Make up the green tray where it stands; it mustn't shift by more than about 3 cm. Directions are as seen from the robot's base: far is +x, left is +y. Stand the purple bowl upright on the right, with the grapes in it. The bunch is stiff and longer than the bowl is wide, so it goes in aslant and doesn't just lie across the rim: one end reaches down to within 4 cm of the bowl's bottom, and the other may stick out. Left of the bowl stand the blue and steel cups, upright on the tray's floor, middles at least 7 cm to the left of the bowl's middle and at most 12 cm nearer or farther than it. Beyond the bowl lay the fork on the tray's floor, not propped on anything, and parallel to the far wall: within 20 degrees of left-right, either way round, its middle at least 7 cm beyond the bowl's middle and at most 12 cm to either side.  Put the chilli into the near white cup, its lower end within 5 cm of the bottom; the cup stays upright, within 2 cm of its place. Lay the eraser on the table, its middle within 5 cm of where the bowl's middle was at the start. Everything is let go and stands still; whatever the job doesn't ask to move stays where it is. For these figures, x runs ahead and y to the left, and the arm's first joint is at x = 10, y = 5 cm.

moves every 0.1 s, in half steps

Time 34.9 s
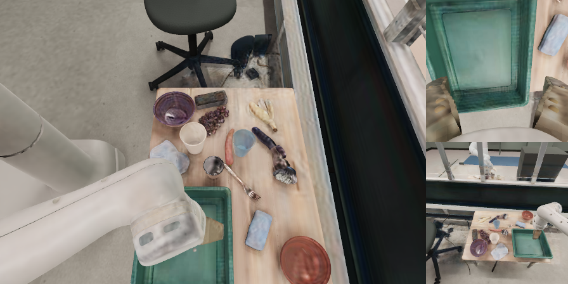C563 R489647263509600498401509507154e394547246

R505506518500500500494
R509510536500502502494
R520522577500500504483
R527532605500500506485
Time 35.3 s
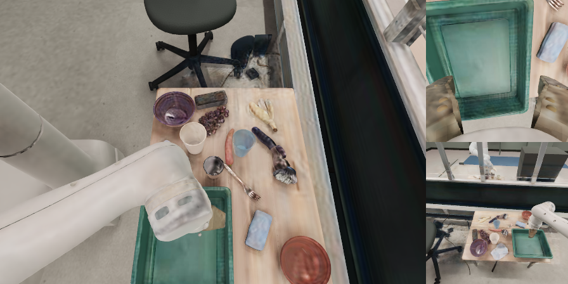C563 R491649270508600497401509510143e398547248

R532540629500500506481
R534542635500500508488
R534544641500498508490
R536544641500498506494
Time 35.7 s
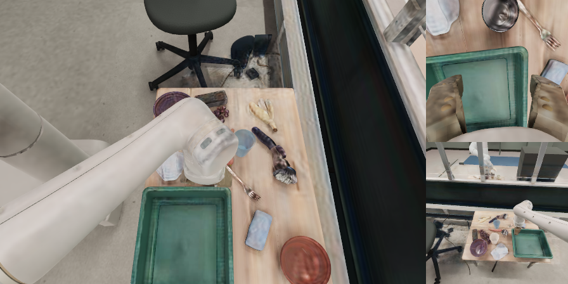C563 R499658299503600497401504512122e418553256

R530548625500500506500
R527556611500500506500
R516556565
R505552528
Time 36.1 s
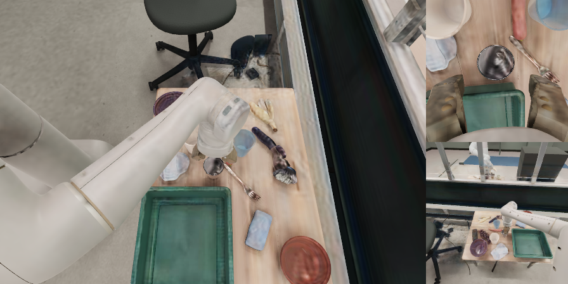C563 R503668317501600497401501512120e433559263

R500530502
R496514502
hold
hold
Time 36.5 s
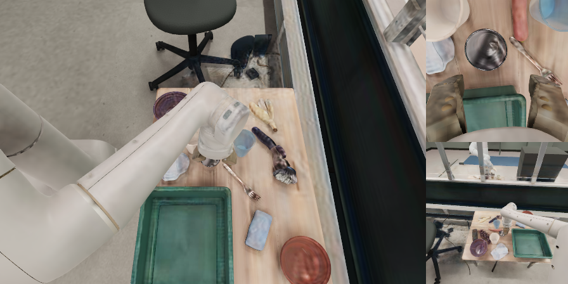C563 R503670317500600497401501513120e434561263

hold
R494508514498492500500
R489514526498484500500
R485534540500476502500
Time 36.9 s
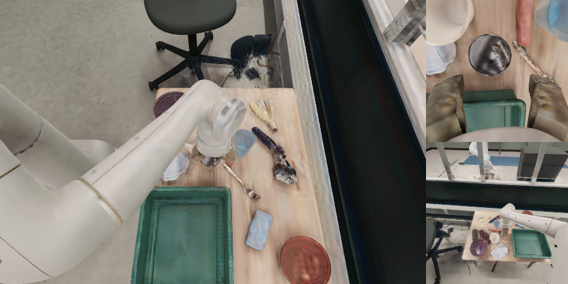C563 R502673320501600496400501505120e436562265

R483550543502472502500
R485562530502482500500
R494562512
R496548500
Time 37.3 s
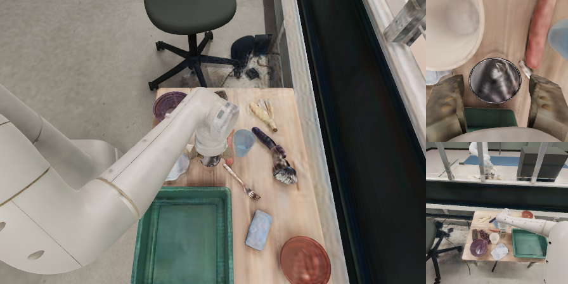C563 R500684325501600497400501495120e440567266

R496534500
R498518500498500502460
R498506500498500502460
R500500502500500500460
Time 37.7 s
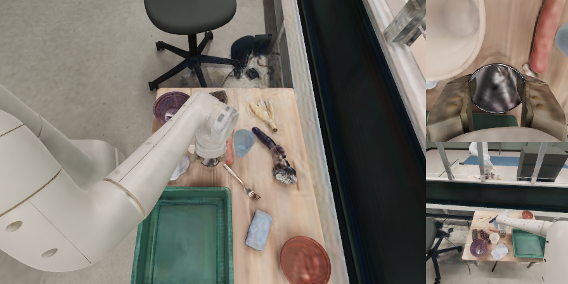C563 R500687325501600496400500494088e442569266

R502500500500502500460
R502500500500502500460
R502500500500500500460
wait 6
R500486498
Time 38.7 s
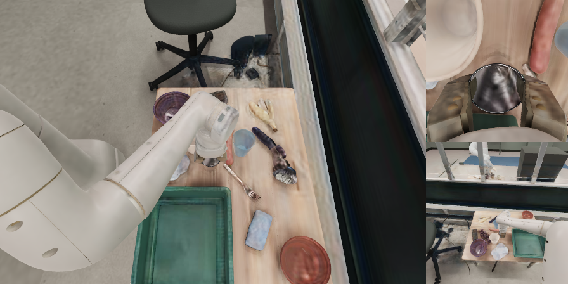C563 R500687325501600496400500495087e442569266

R502472496
R506444492
R510424490
R512416488
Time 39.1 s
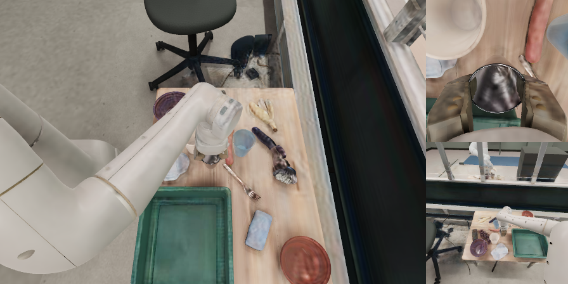C563 R501677323500600496400499494087e439564266

R510416488
R508434490
R508452494
R502476498
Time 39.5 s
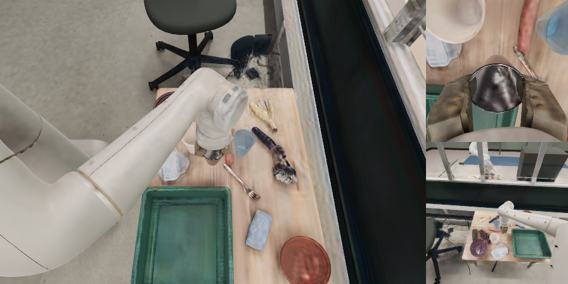C563 R502666322500600496400500495087e435559266

R502490500
R500496500
R500496500
R500496500
R500496500
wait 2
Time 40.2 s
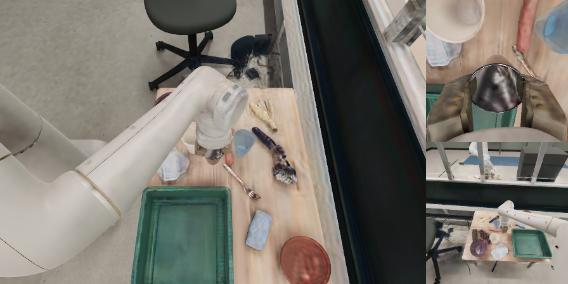C563 R502665322501600496400500495087e434558265

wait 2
R488498486500508500490
R479498473500516500490
R458498445500532500490
R440496426500546500490
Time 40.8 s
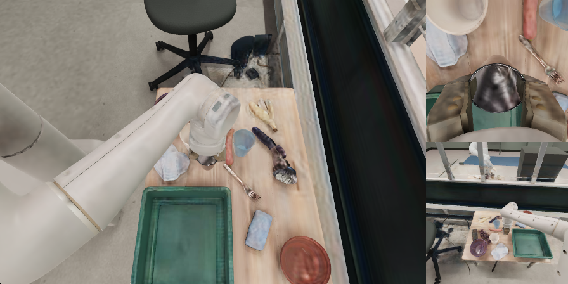C563 R496664314500600496401500513087e427555261

R425494404500554500490
R419492397500560500490
R415492391498562500490
R415492391498562500490
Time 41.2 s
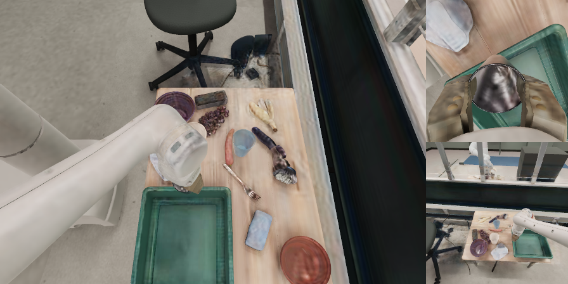C563 R482663297498600497413500550087e410549252

R417502395498560500490
R419510397500558500490
R444548432500536500490
R471582461498518500490
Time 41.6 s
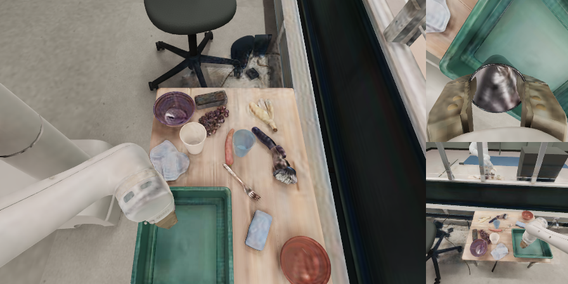C563 R467668277498600497439501579087e393546247

R486596492
R490590500
R494568504
R494548504
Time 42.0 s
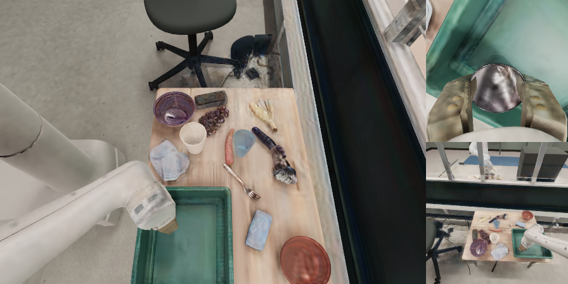C563 R466683276498600497440501580087e398553243

R498524504500500502515
R496512504500498502515
R498504502500498500512
R498504500
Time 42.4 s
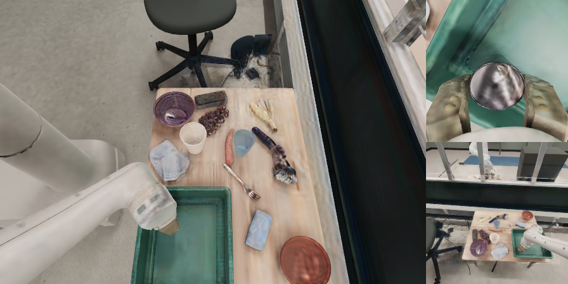C563 R466685277498600497440501580100e400554243

R496504500
R496504500
R498504500
R498504500
R498504500
R498504500
R498504500
R498504500
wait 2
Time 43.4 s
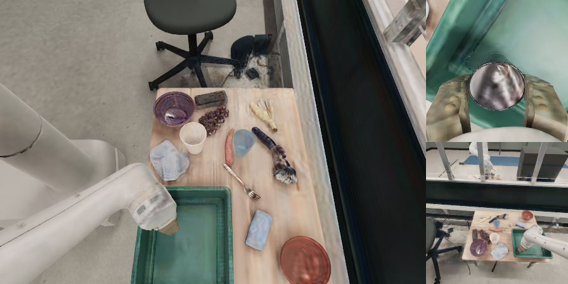C563 R466685276498600497440501580100e399554243

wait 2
R500482502
R500464502
R502434508502492498500
R504414516502484496500
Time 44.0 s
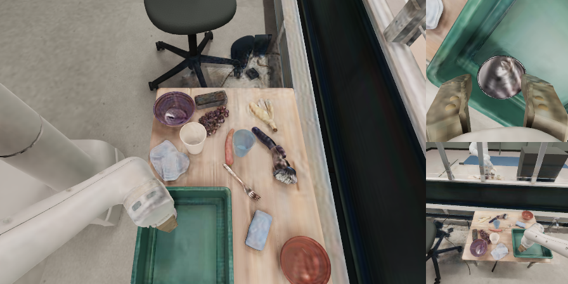C563 R465677278497600498436499577100e397551244

R505438546506458492483
R502470574510432488483
R493490588512426490476
R495492588510426490484
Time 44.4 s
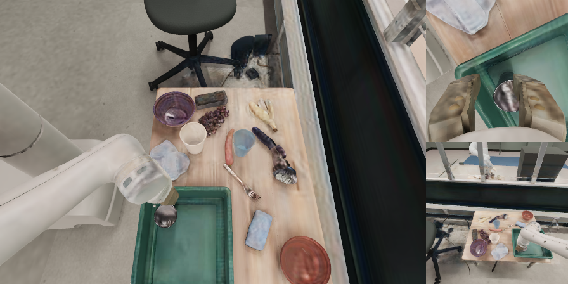C563 R466671291503600504410501544078e394548246

R495494590510424488481
R495496592510424486488
R495496590510426484485
R495496592510424484490
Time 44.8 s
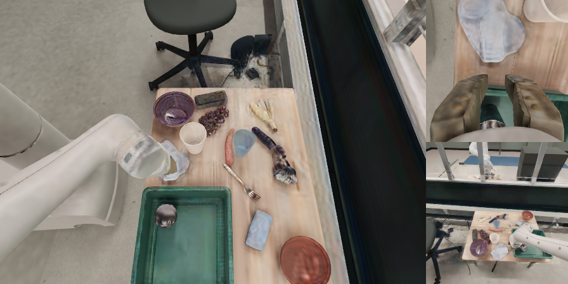C563 R465670313508598516402511481054e398551247

R495496592509424482489
R495494594509426480493
R493494592511426480494
R493496592511426478500
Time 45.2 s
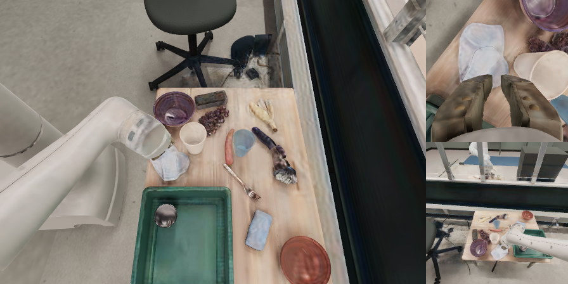C563 R464669332511595528431527433044e404555248

R493496592511426476500
R493494594511426476500
R495508590509434478500
R495520586509442480500
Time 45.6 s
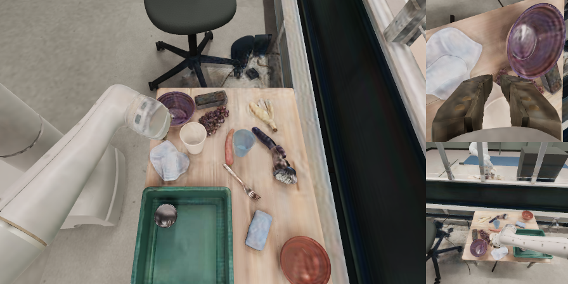C563 R463669350510591539479541411043e413560249

R494530562504466490500
R497536536502490498500
R498522516
R498508506
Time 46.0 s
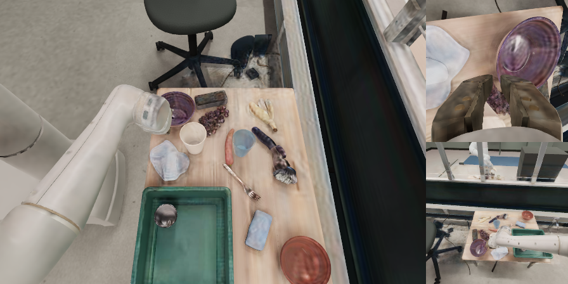C563 R462674357508590542489543410043e421565252

hold
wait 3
R502516508
R502534516
R497556526
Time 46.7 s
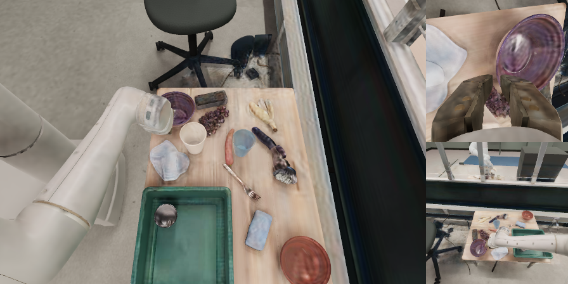C563 R463679359509590542488543410043e425568253

R495568532
R493556528
R493538520
R498518508500498500460
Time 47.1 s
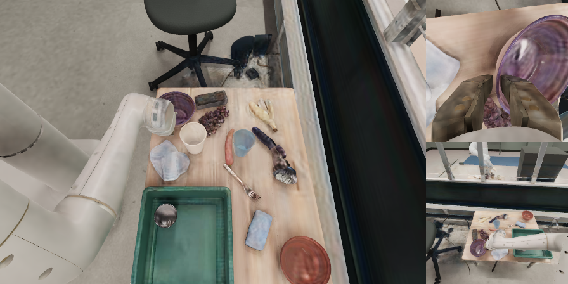C563 R463689363509590542489543410036e433574256

R498506502500498500460
R500500500500500500472
R498500500500500500491
R498500500500500500494
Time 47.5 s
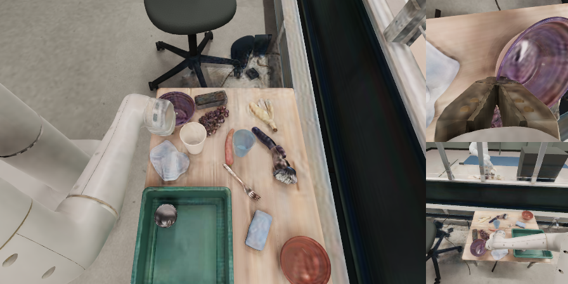C563 R463689364509590542489543410006e433575256

R500500500500500500494
R500500500500500500494
R498488500
R498474500
R502446500
R504426500
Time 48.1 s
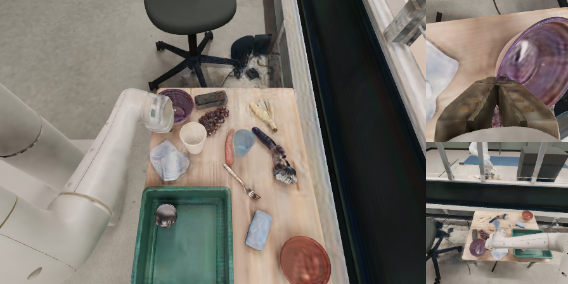C563 R461683364507591542489542410006e430571256

R508416500
R506416498
R506434498
R506452500
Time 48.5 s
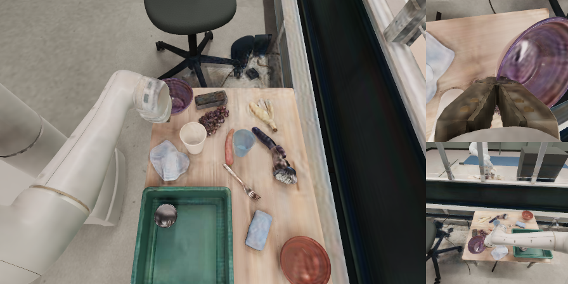C563 R462669364508591542489542410006e424563256

R504476500
R504490500
R502496500
R502496500
R502496500
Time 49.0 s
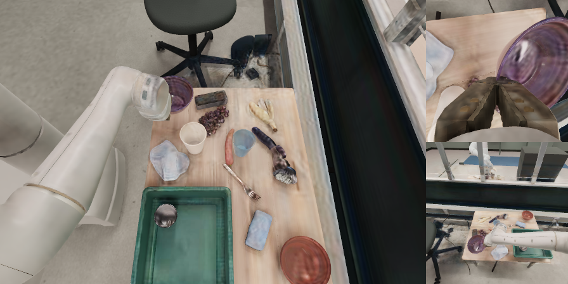C563 R462667364509590542489543410006e422561255

hold
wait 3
R502484490500498500494
R505470478500494500494
R512452448498488498494
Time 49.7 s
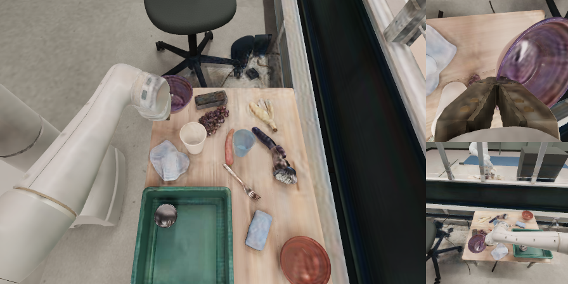C563 R462662360506591542493542410006e418560254

R516442424498484498494
R525446395498480500494
R526458377498474500494
R528474369498472500494
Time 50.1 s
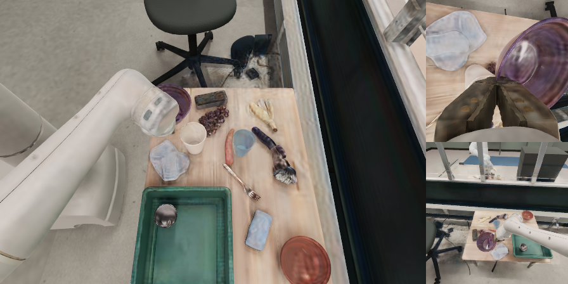C563 R466652339499591540513540409006e406558247

R528486367500472502494
R526496367500472502494
R526504367500472502494
R524506369500470502494
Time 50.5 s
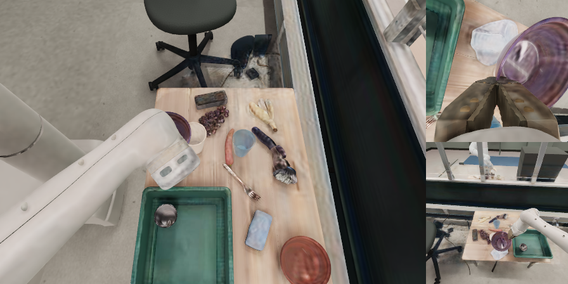C563 R471651311489592538535540415006e400562241

R524506369500470502494
R524506369500470502494
R526506369500470502494e518494503
R526510373500470502494e528490507
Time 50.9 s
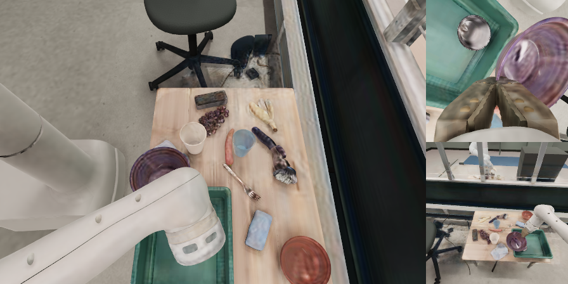C563 R475651283479591535555541427006e402565239

R528508369496472502494
R528514373498472502494
R526522373500472502494
R526528375502474502494e559496520
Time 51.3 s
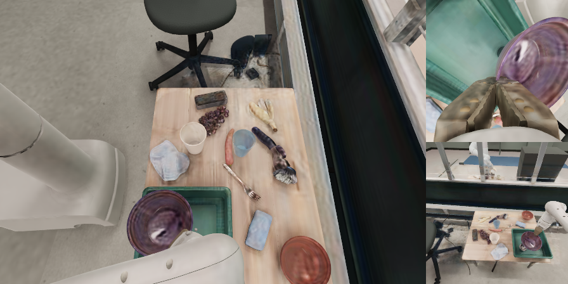C563 R480653256472591530570541441006e409567240

R526530373500476504494
R523556397498482504494
R516582422498488504494
R505600464500494504494e546544503
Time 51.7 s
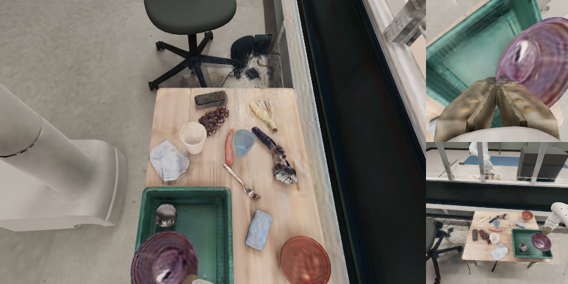C563 R484665236468591527576541450006e420572241

R500602490e538530507
R494596500
R494594502
R494572502
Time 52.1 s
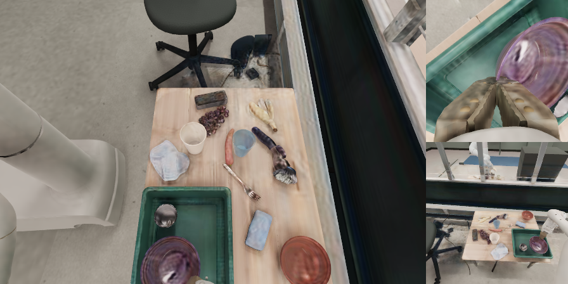C563 R484681235468591526576541450006e425578242

R494550502e524514509
R498524500500500502518e518500511
R496508500498498504518
R498504502500498502513
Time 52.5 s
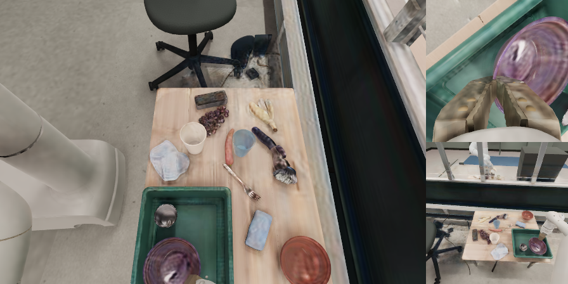C563 R484687236467591526576542450021e427580243

R498504502
R498504500
R498504500
R498504500
R498504502
R498504502
R498504502
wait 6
R506486496
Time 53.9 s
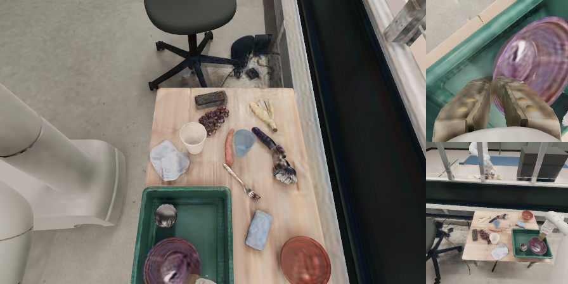C563 R484687236466590526576543451022e428580243

R512470492
R526442489498502498500
R534422487498504498500
R545438537486532498506e515444536
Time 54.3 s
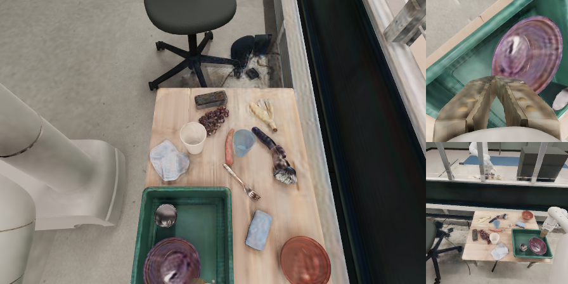C563 R489677235468591526572542444023e429576246

R549468588476558497506e513422548
R544478615474562499508
R542482619474564499506
R542486623476564497506
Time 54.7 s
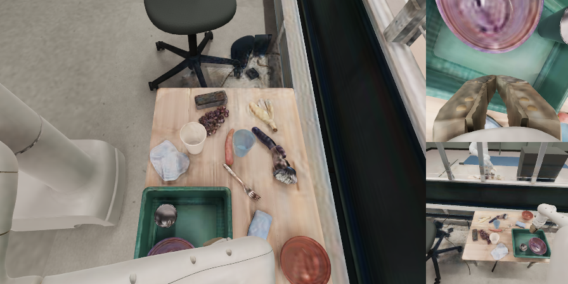C563 R499675258480596521534527410033e432563255

R544488625476564497500
R542488625478564497505
R544490627478564495500
R542490625480566493500
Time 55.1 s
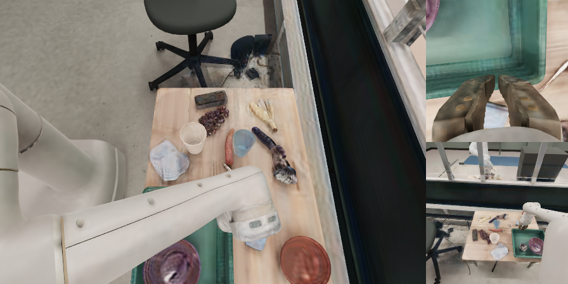C563 R508674283491599512482510402037e437554268

R544488627482566493500e526474563
R542488625482566491500e530480565
R542492629484566490500
R537506613488556492500
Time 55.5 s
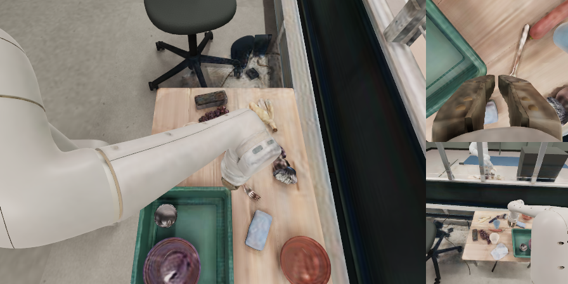C563 R516673304500600502439502421037e442550280

R531520595490546494500
R516532553494524498500
R505538524
R500524500
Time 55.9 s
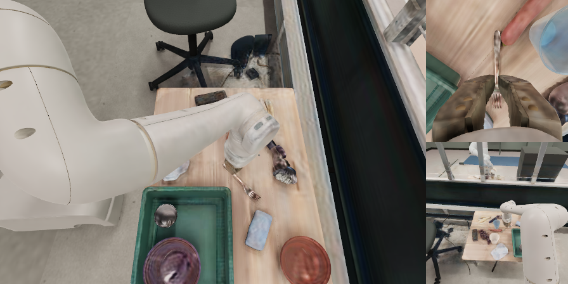C563 R521679316503600498424501435037e449552290

R498508500
hold
hold
R500518500
R500536500
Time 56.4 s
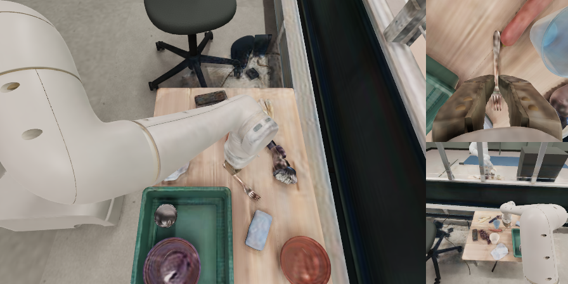C563 R521682316503600498424501435037e450553290

R498564498
R498580498
R496572498
R498556500
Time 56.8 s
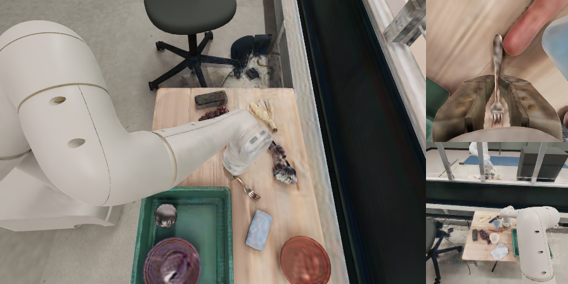C563 R521694316503600498424501435037e454559291

R500536500
R500526500
R502512500500500498462
R502504500500500500462
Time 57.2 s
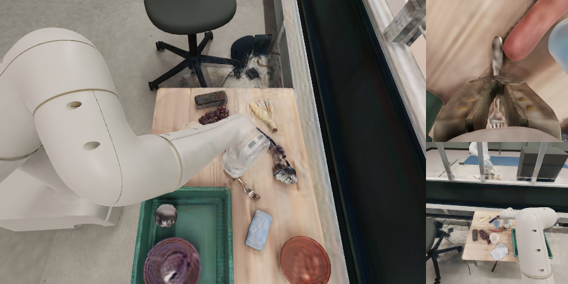C563 R521700316503600498424501435017e456562292

R498502500500500500477
R500500500500500500491
R500500500500500500491
R500500500500500500491
R498482498
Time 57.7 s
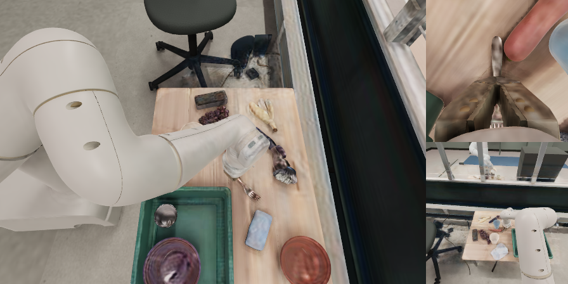C563 R521700316503600498424501435009e456562292

R498464496
R498428494
R496404488
R500392486
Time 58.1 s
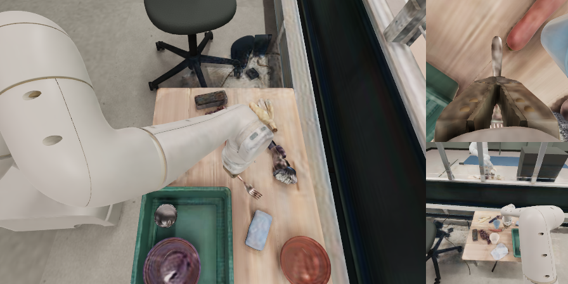C563 R520685314502600497424500435009e450554289

R498392488
R498416492e463468475
R500440494e473480479
R502470496
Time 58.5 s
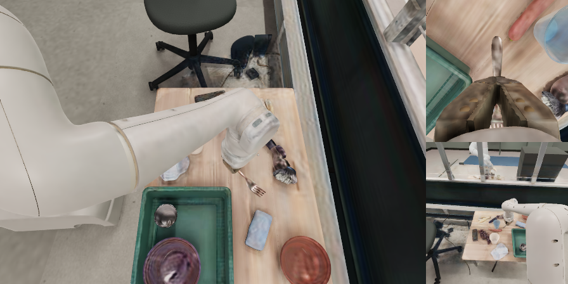C563 R519672313503600497424500435009e444548286

R504486498
R502496500
R502496500
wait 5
R495500482500508500491
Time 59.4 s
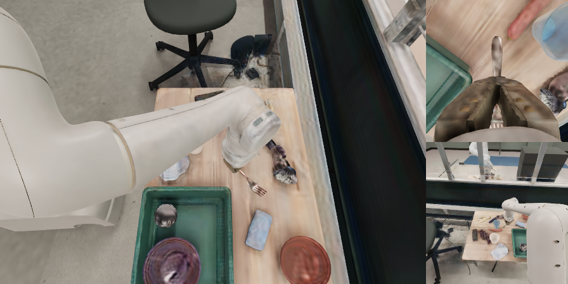C563 R519670312503600498423501436009e443547285

R489500466500514500491
R476502431498528500491
R467502405498538500491
R458502381500546502491
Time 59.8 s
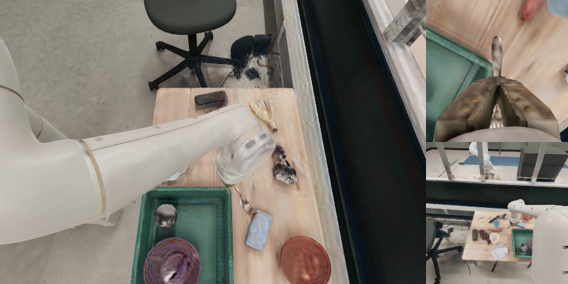C563 R514670298502600497411501454009e438545279

R456502371500550500491
R454502365498552500491
R452502366500552500491
R453528387500544500491e466510449
